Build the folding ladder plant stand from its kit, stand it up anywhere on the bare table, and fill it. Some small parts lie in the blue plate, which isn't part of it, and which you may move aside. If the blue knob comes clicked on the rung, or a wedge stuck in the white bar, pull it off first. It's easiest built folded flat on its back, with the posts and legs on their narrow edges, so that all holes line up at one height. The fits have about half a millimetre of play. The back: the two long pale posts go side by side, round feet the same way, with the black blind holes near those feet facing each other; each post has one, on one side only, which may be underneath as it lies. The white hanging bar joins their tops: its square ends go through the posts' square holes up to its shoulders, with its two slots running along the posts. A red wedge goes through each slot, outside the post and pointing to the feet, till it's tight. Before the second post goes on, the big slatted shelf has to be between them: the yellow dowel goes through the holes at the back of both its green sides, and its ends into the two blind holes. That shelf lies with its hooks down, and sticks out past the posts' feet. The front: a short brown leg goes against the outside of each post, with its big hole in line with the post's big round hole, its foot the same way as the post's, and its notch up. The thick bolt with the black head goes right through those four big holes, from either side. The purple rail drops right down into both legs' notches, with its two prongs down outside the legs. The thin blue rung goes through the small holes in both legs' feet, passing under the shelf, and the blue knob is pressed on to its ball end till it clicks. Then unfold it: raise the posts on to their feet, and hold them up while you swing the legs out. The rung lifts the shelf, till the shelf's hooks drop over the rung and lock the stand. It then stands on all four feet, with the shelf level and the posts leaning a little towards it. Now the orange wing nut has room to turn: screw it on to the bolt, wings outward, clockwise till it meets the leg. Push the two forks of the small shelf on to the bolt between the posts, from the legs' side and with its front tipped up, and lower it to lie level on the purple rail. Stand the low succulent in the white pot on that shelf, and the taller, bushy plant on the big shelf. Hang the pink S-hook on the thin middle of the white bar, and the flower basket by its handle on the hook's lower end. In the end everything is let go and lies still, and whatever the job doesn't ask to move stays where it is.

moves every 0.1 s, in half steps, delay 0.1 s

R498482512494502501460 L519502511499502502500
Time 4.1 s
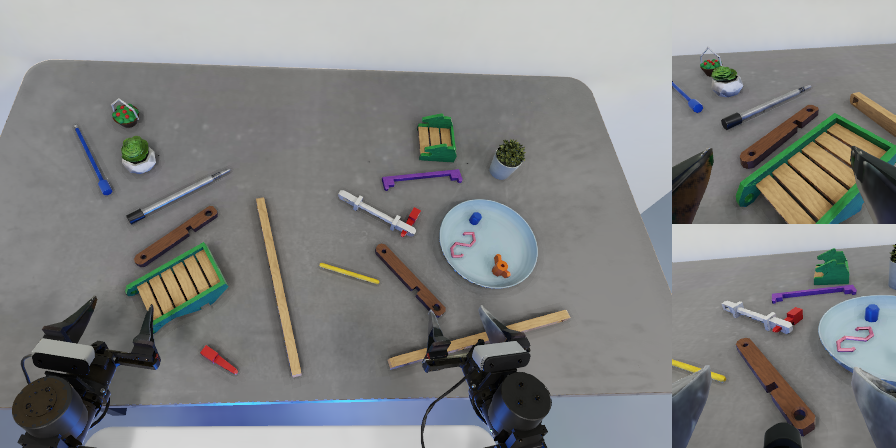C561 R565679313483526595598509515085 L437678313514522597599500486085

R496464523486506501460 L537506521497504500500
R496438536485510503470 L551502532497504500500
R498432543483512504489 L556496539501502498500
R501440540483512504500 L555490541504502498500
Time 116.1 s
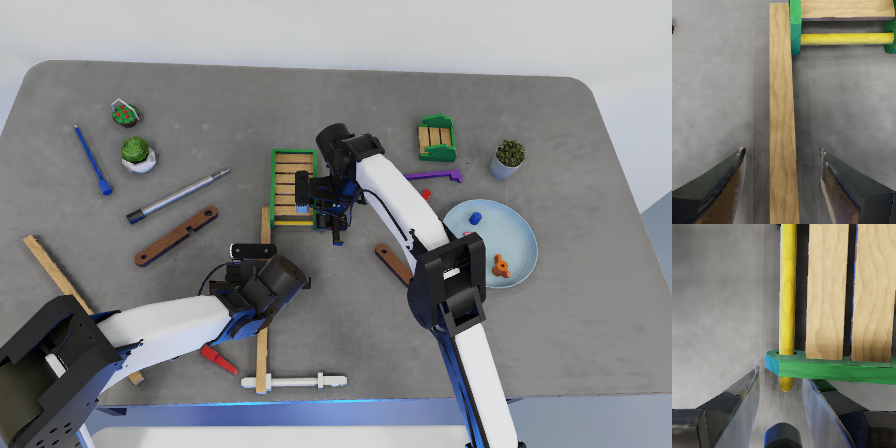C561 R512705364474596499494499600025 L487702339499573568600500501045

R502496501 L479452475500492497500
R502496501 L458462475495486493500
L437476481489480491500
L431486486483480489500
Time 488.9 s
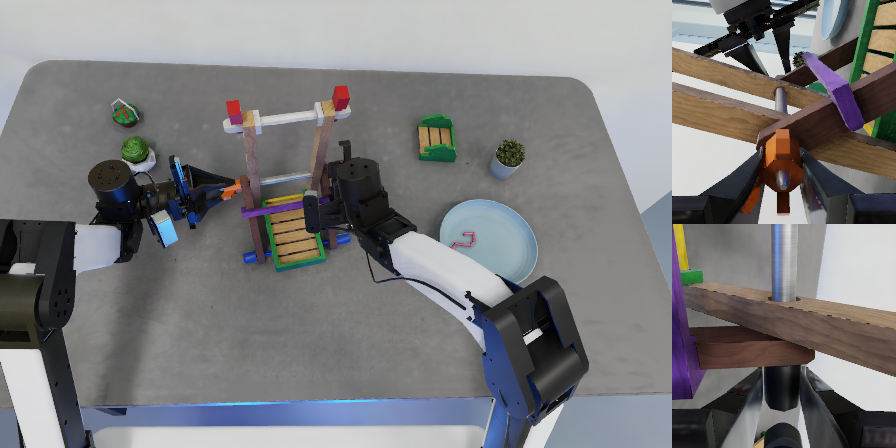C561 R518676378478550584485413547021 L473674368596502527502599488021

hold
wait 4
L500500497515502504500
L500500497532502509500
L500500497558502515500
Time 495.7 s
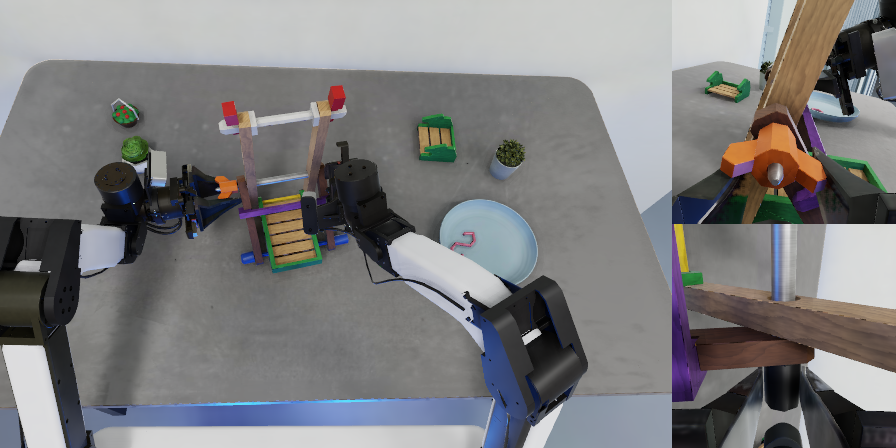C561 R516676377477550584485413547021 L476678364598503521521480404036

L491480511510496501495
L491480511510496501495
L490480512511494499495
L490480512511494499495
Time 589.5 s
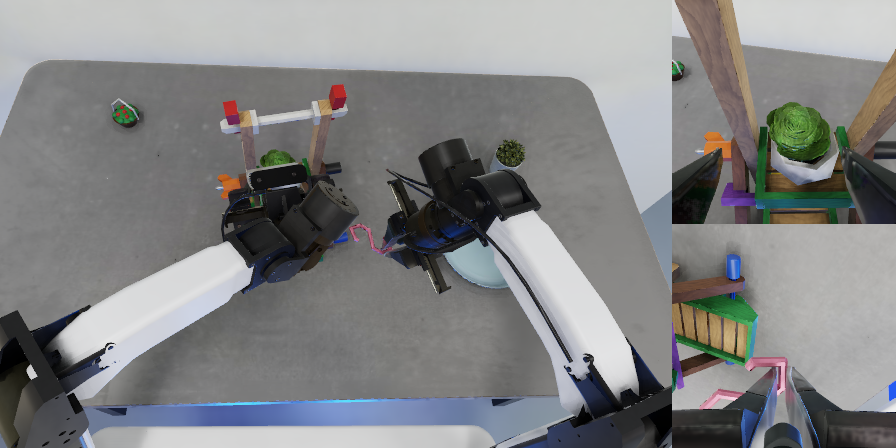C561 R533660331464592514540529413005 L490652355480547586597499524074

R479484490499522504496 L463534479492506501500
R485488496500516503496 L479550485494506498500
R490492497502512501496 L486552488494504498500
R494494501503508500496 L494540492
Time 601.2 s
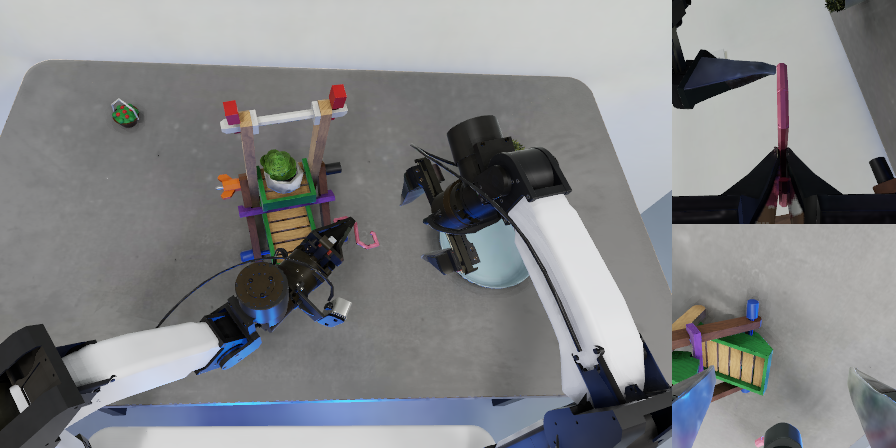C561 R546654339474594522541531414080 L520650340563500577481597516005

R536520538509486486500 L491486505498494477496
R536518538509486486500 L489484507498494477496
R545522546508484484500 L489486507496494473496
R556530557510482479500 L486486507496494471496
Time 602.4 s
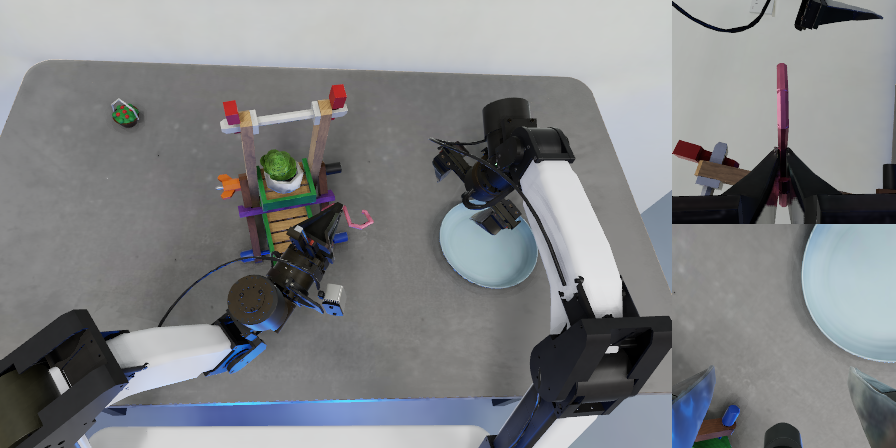C561 R569667361494595531569526433080 L515645343551480584519597511005

R539520541508488484500 L491486505496496476496
R538518542510488485500 L491484505498496477496
R543522549510484485500 L491486505498494475496
R556530557510482482500 L486484507497492469496
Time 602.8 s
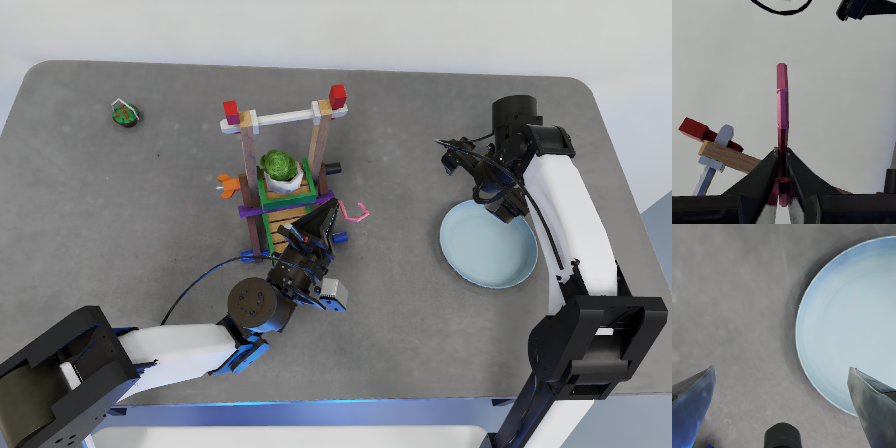C561 R576671369500594535577522440080 L514644343546475585532594510005

R542520540507488485500 L491486505498494477496
R539518543508488484500 L491486505496496476496
R544522550508484484500 L489488507496496473496
R555530559511482481500 L486486507497494469496
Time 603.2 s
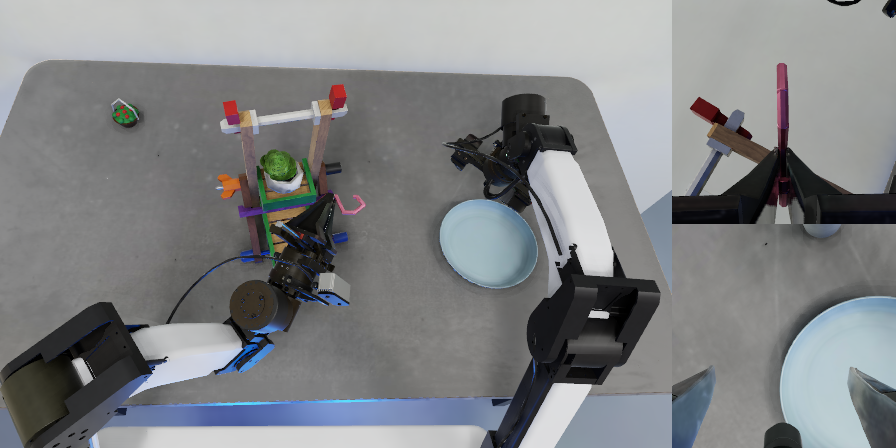C561 R584675376506592539583517447080 L512642345539471587544589510005

R542520540509488486500 L489488504498494477496
R539516543509488486500 L490488502498494477496
R543520552510484485500 L489488504496494473496
R555530559511484481500 L486488507496494471496
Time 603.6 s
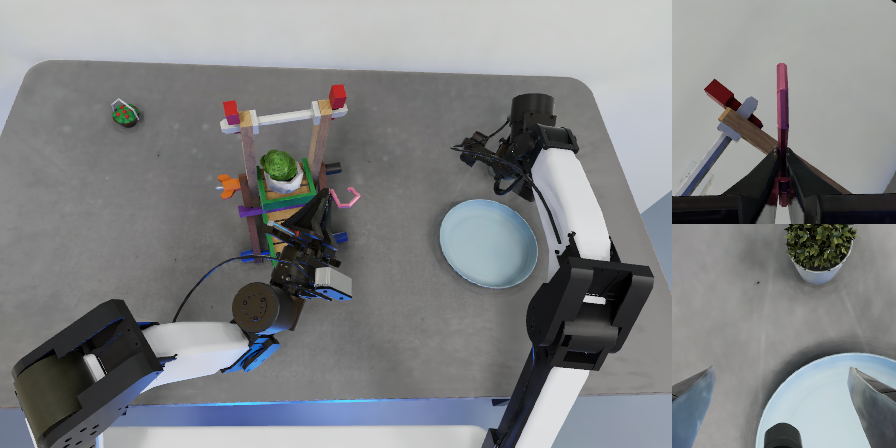C561 R592679384510589544589512455080 L511640345532467589556582510005

R542522540507488485500 L489490507497496479496
R541518545508488484500 L491492505496496476496
R543520552510484485500 L488490505496494471496
R547526553508484484500 L488490505496494471496
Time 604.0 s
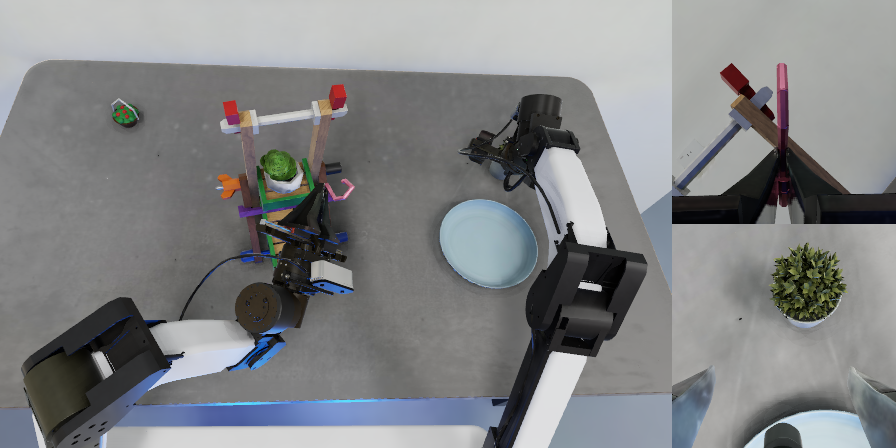C561 R600684391515586549593505463080 L509639346524465590567574511005

R543522542507488485500 L484486507495492465496
R534516537507488488500 L482486509494492461496
R519510527506492492500 L481486510493490455496
R508506515504496498500 L480486512493490455496
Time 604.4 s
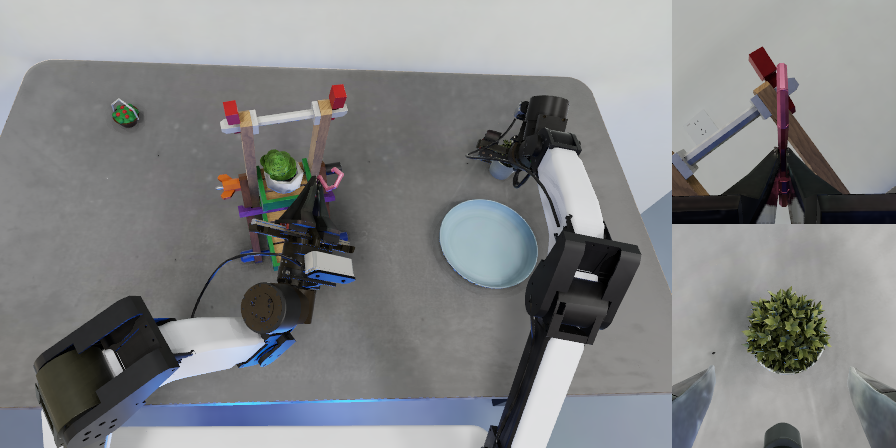C561 R607688397519583553595498469080 L506636348512463592580558513005

R502504510 L481488510493490455496
R501504508 L479488509493490455496
R499506507 L481488510493490455496
R499506507 L481488510493492455496
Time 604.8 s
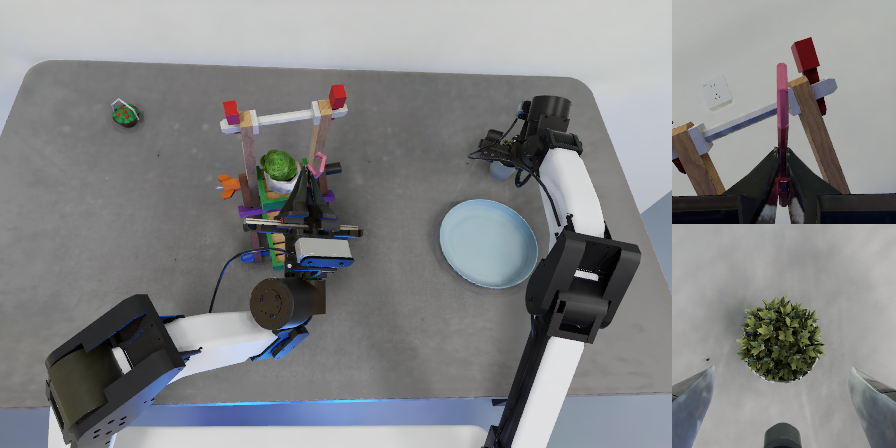C561 R608688398519582554595497470080 L503633350496465594592535517005

R499506507 L482492509492492457496
R501506506 L484494510492492457496
R501506506 L485494518494492466496
R499506507 L488498524495494478496
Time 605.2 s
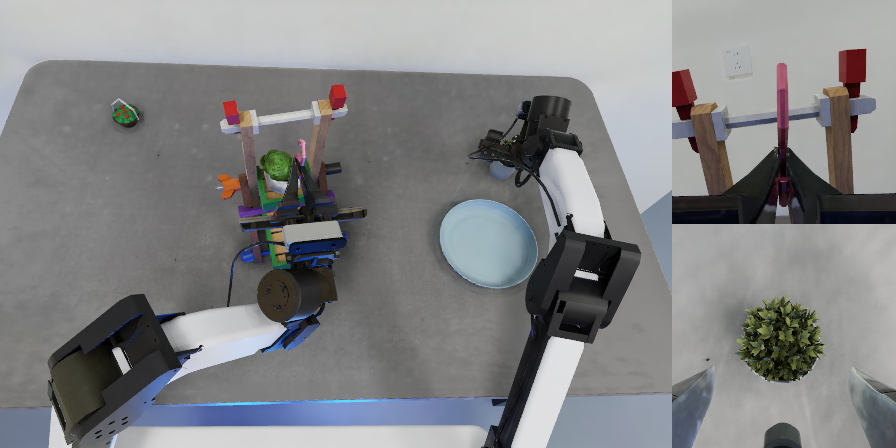C561 R608688398519582554595497470080 L500630351482471594597509521005

R501506506 L489502525496496486496
R501506506 L496504517496498492496
R499506507 L498504514
R501506506 L500504516
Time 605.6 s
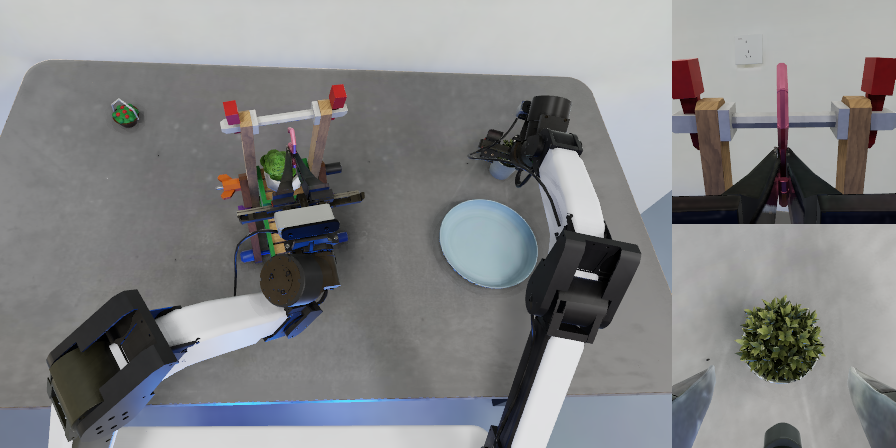C561 R608688398519582554595497470080 L498629355478474594597500523005

R499506507 L497504519
R499506507 L500504518
R499506504 L500502518
R498504506 L503502513
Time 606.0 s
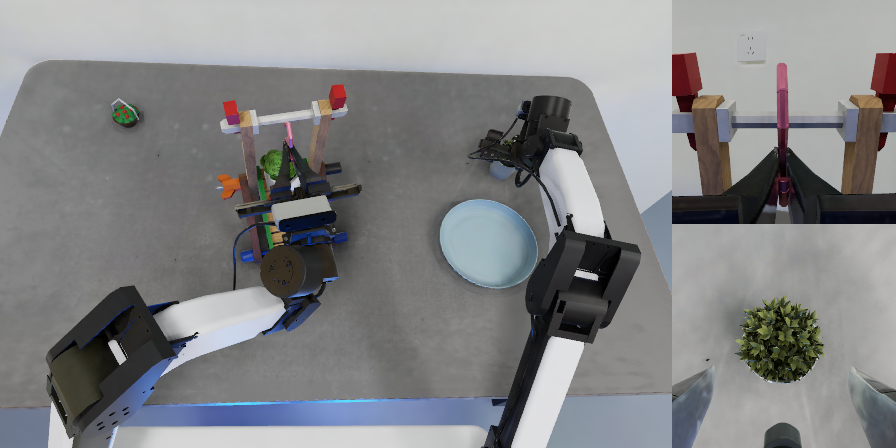C561 R608688398519582554595497470080 L497629358476475594597499524005

R499504507 L505502507
R499504507 L506500502
R499506504 L506502502
R499508504 L506502502
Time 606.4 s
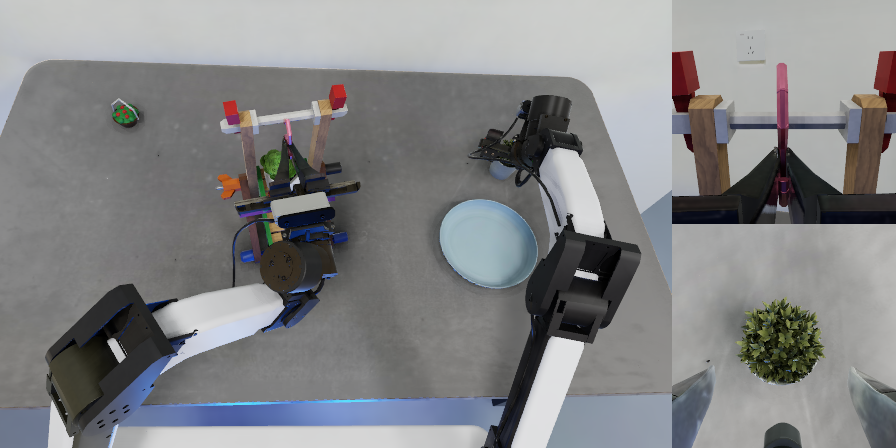C561 R609687398519582554595497470080 L497629359476475594597499524005

R499506504 L506502502
R499506504 L506502502
R499506504 L506502502
R499506504 L504500501
R499504507
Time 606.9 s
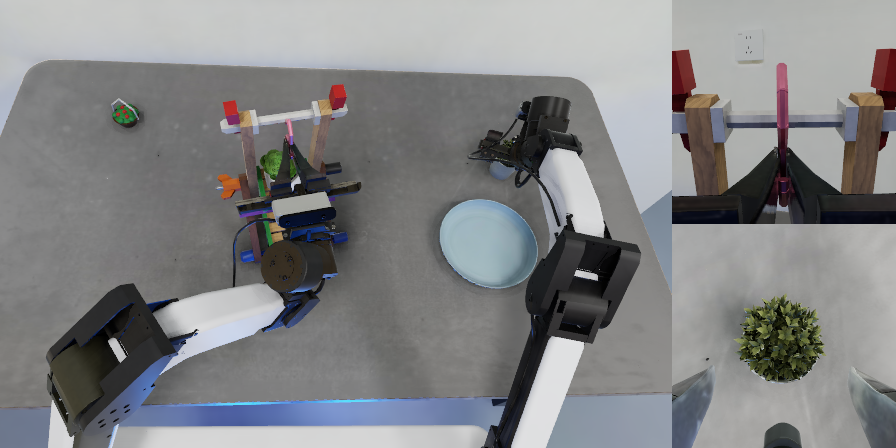C561 R608688398519582554595497470080 L497630359477475594597500524005

R499502507
R501502506
R500504503
R500506503
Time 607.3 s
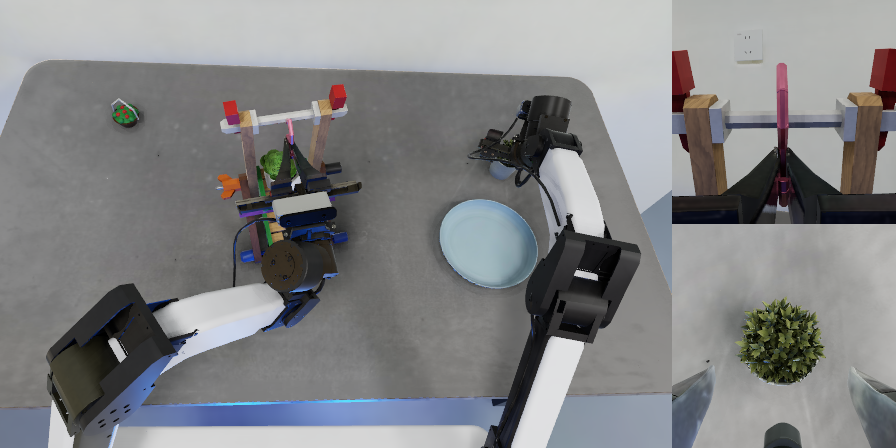C561 R609688398519582554595497470080 L497630359477475594597500524005

R500506503
R499504504
R499504504
R503518513
R505532522
R508544528503498500500
R508544528
R508534528
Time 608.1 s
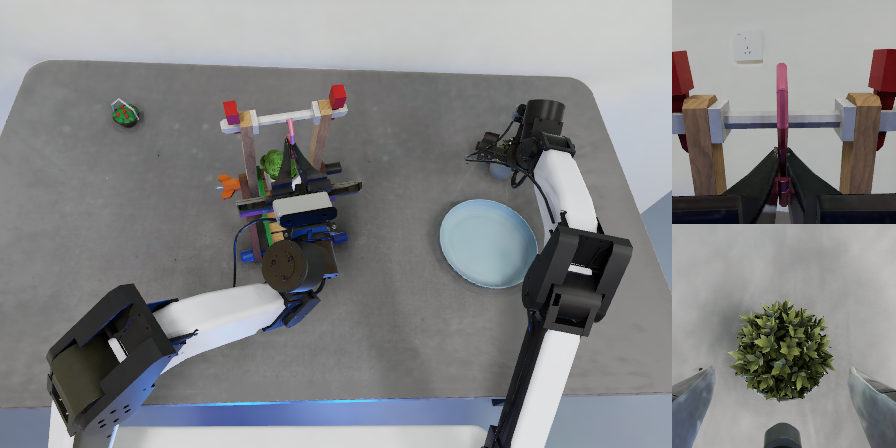C561 R609693401519582554595497470080 L497630359477475594597500523005

R505528525
R503522521
R503520518
R504514511500498500494
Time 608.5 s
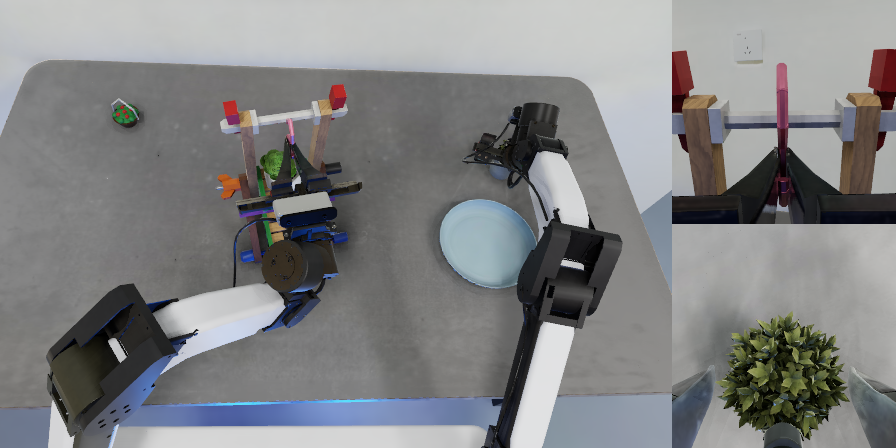C561 R610698405520581555595497470080 L497630359477475594597500523005

R502510507500498500494
R500506503
R499506502
R499506502
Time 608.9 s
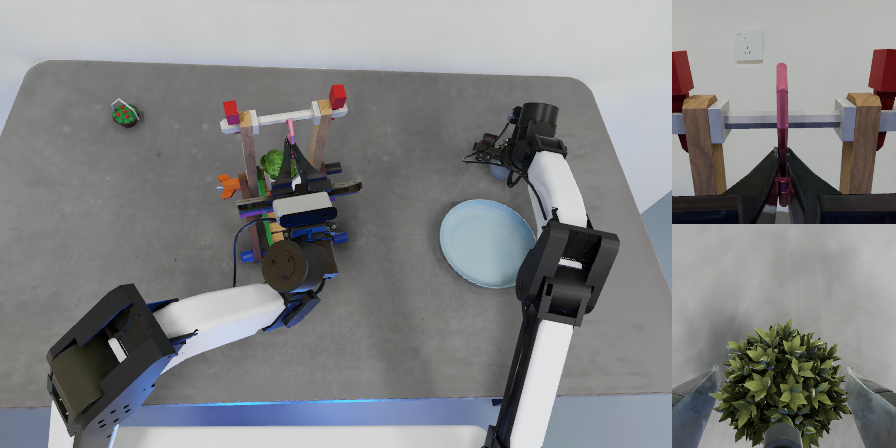C561 R611699406520581555596497471074 L497630359477475594597500523005

R500506503
R500506503500498503460
R499506502500498503460
R499508502499498502460
R499508502499500502460
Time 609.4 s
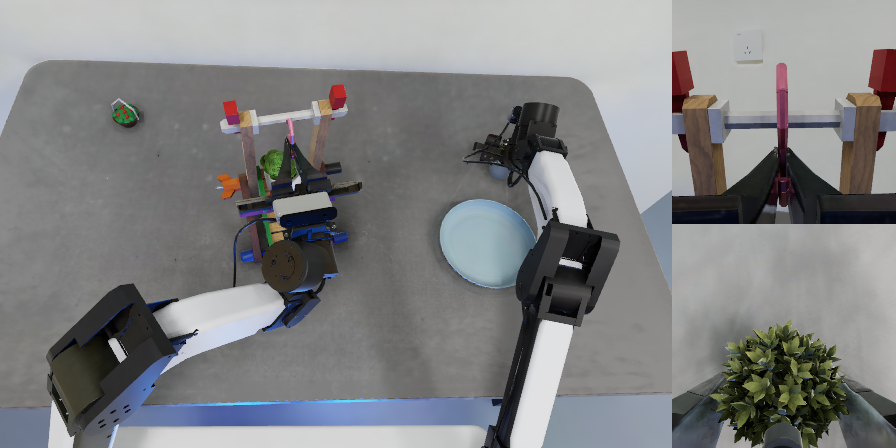C561 R611698406519581555596497471057 L497630359477475594597500523005

R500508500499500502460
R500508500499500502460
R500492500
R500476500
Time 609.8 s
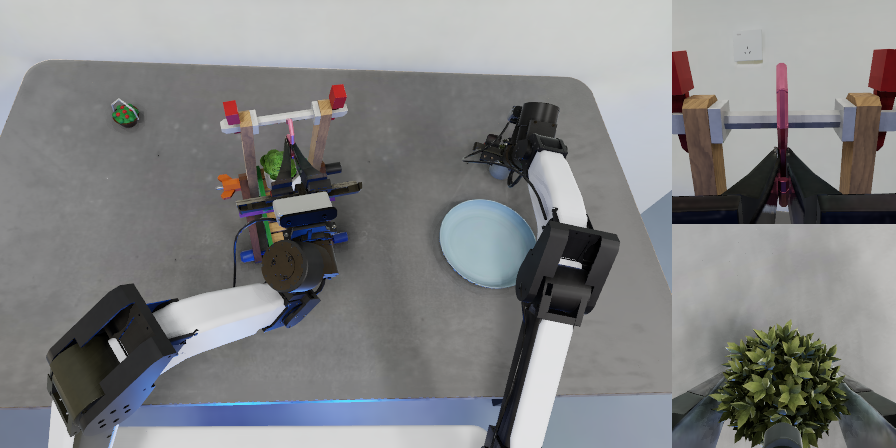C561 R611698406519581555596497471057 L497630359477475594597500523005

R500460503
R500452503
R500470503 L498500509
R500488500 L494502516
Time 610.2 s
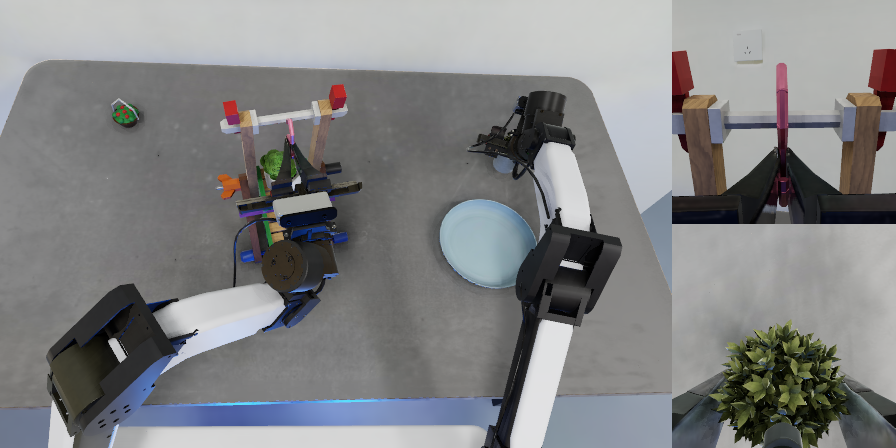C561 R611692406519582554596497471057 L497630359477475594597500523005

L492502525
L494502526
R500496503 L495504522
R500496503 L495508519
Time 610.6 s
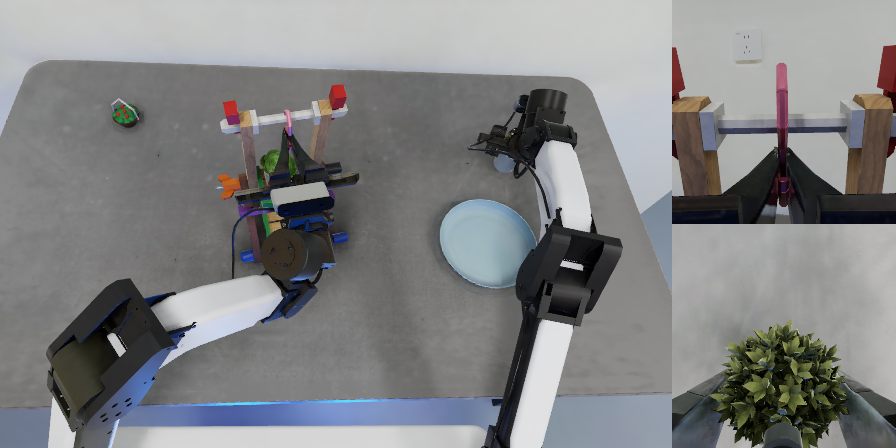C561 R611691406519582554596497471057 L496629363477475594597501524005

R500498503 L496510517
R500496503 L494508516
R502496504 L496510515
R501494506 L495510512
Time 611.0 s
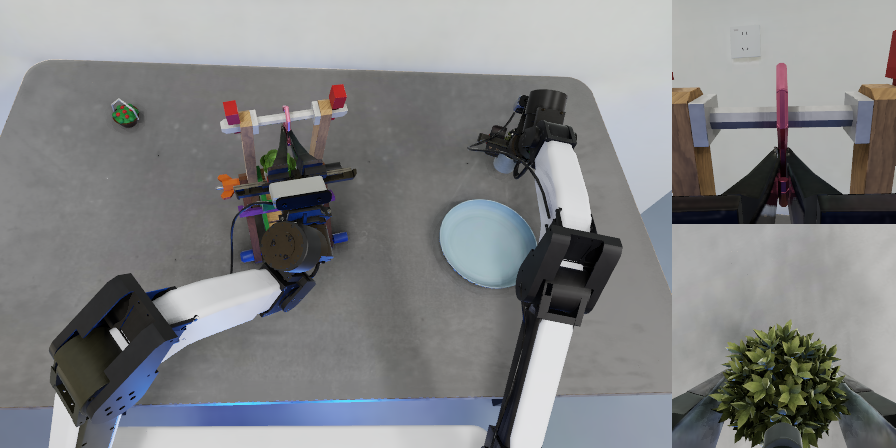C561 R611692405519582554596497471057 L496631366478475594597501523005

R499494504 L498514509
R499496504 L498514506
R500496503 L497510503
R502496504 L497504500
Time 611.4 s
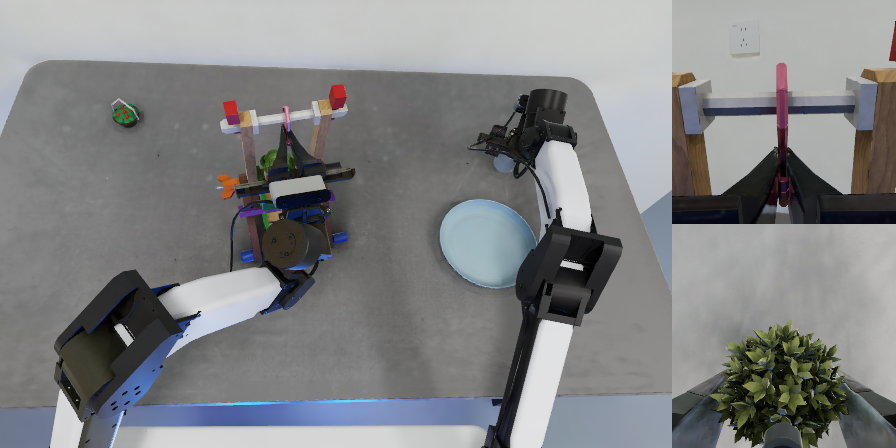C561 R611691406519582554596497471057 L496633367478475594597501523005

R502496504 L497502500501500498526
R500496503 L497504500501500498526
R499496504 L497504500501500498519
R499496504 L497504500
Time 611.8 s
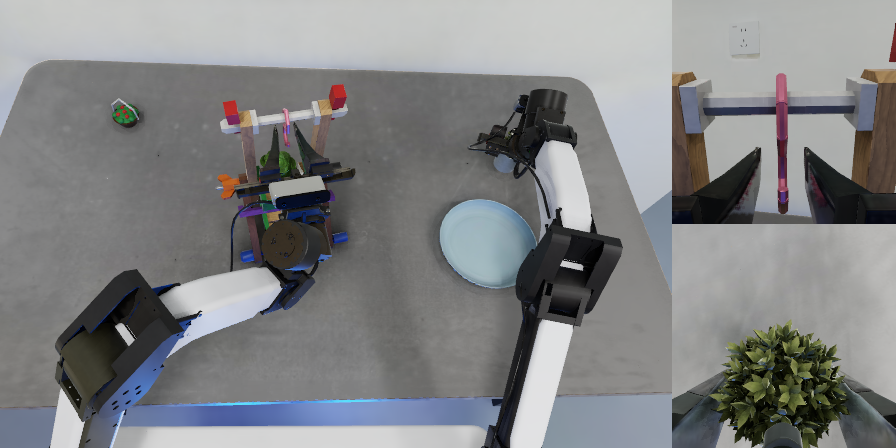C561 R611691406519582554596497471057 L496633367478475594597500523028

R500496503 L497504500
R500496503 L497504500
R500496503 L497504500
R502494504 L497504500
R501494506 L497504500
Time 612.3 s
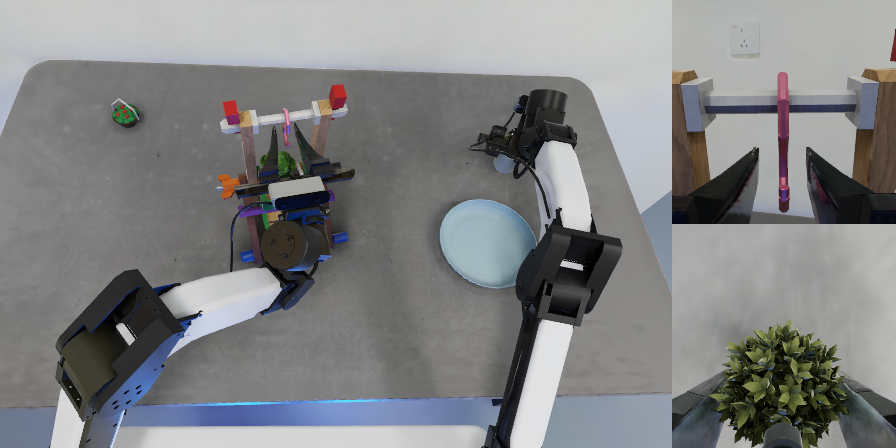C561 R611692405519582554596497471057 L496633367478474594597500523029

R501494506
R500496503
hold
hold
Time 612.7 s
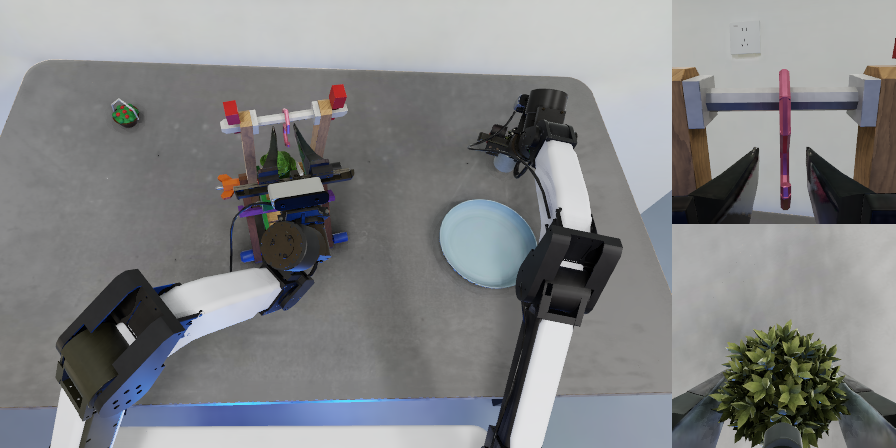C561 R611692406519582554596497471057 L495633367478475594597500523029

R501494506
R501494506
R500496503
hold
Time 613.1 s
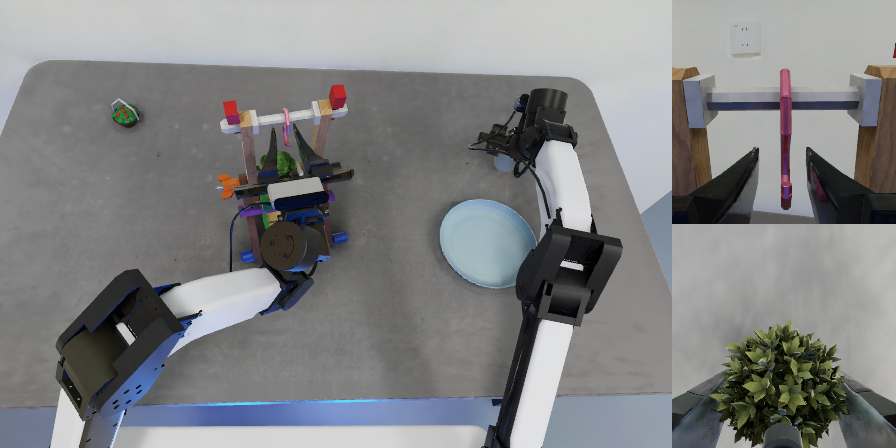C561 R611691406519582554596497471057 L495633367478475594597500523029

hold
R500496503
R500496503
R481494492503496500490 L505500481
R461492481503494500490 L511498462
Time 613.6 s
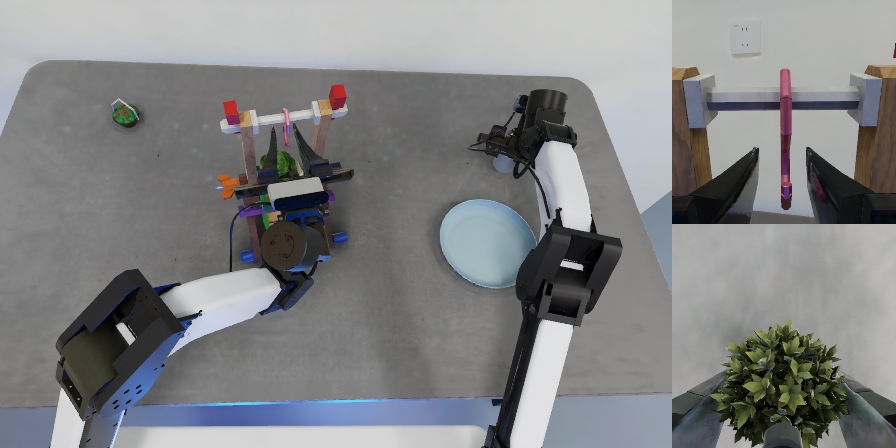C561 R610692405519582554596497471057 L495634367478475594597500523029

R442486472503490500490 L513496453
R431482471503490500490 L509492455
R433484470503490500490 L504494461
R436486470503490500490 L501496462
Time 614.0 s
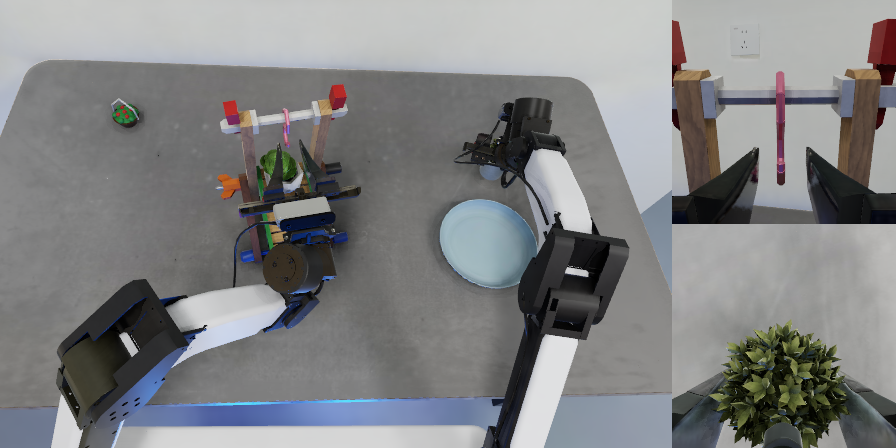C561 R600690399515582555597498477057 L498634359478474594597500522029

R436486467503492500490 L498498462497498500500
R435486466503492500490 L497500463
R457488480 L498500475
R460490479501496498490 L474512484494502501540
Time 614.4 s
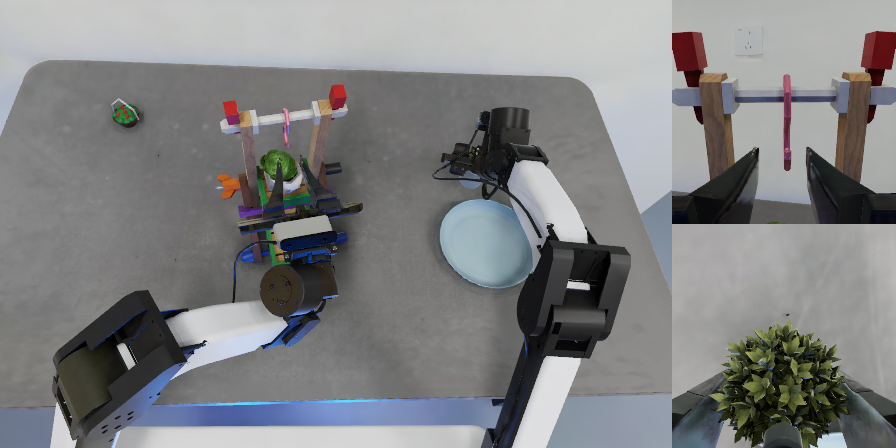C561 R587688392510582556599498484057 L498634353478475594597500523029

R452490470501496498490 L451526487492506501540
R437488463501492498490 L439530488490508499538
R453488479503494500490 L465520495493506499518
R460490479503496500490 L464522496493508499507
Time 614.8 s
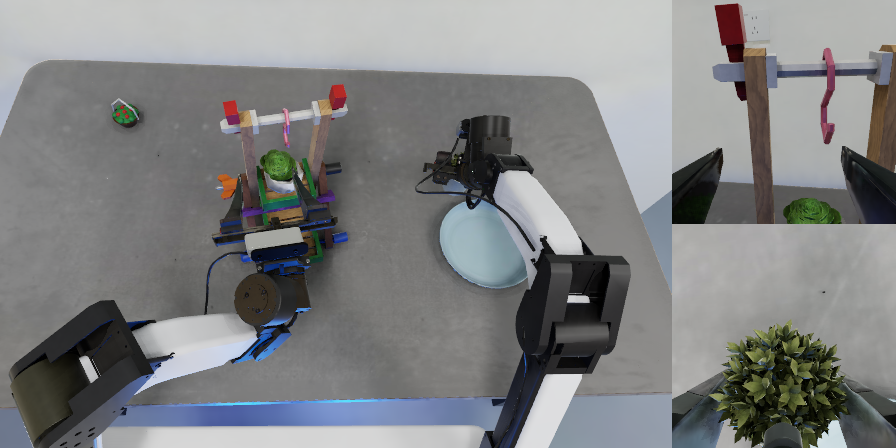C561 R577687387508582557599498489057 L489639350480480596598502521076

R455490473501496498490 L453530494492510501500
R439486464501494498490 L437536494490508499500
R452488476 L460524495493508496500
R458490475501496498490 L460524498493508496500
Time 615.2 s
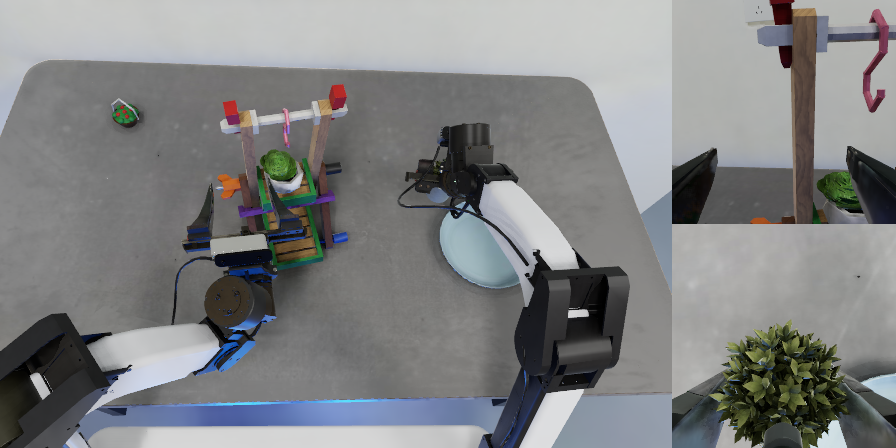C561 R567685381505582557600498494057 L479645349484486598599504517080

R453490471501496498490 L450530500491510498500
R439488464501492498490 L438538503490510499500
R455490476 L460526501493508499500
R461492475501496498490 L462524505493510499500
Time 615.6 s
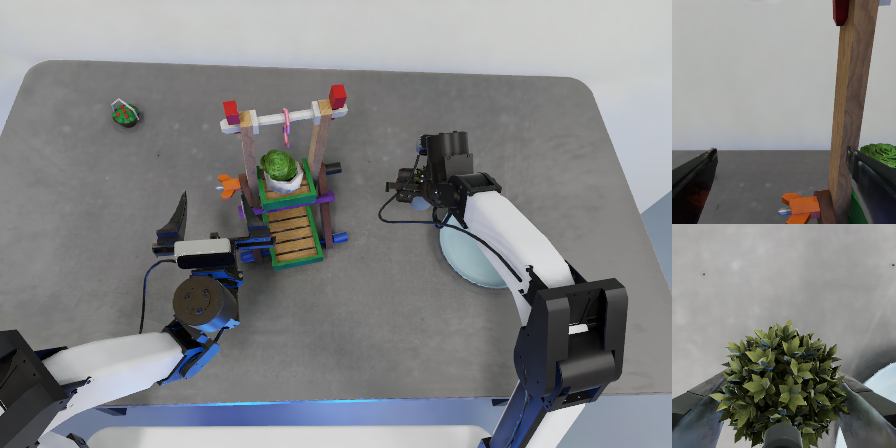C561 R557684375502582557600498499057 L469651349488492599599504513080

R453490469501496498490 L451528511491510498500
R437488463501494498490 L439536514488510498500
R455490473 L461526509491508498500
R462492474500496500490 L464524515493510499500
